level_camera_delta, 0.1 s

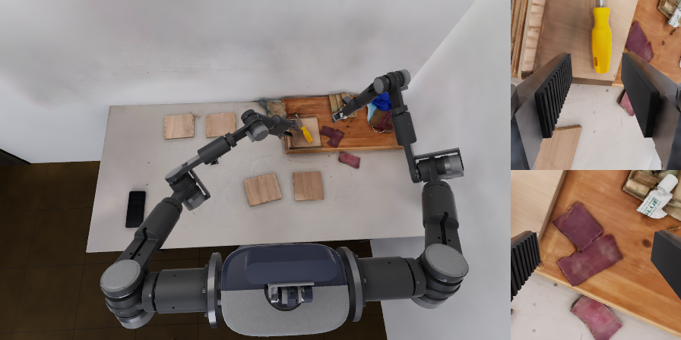R 367 1112 641, -11 97 20, 88 0 47, 73. L 157 1128 580, 57 79 23, 73 -61 31, 36. Camera 1284, -1 94 33, 100 1 0

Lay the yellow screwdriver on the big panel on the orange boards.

R500500500500500500501 L497496501500500500502
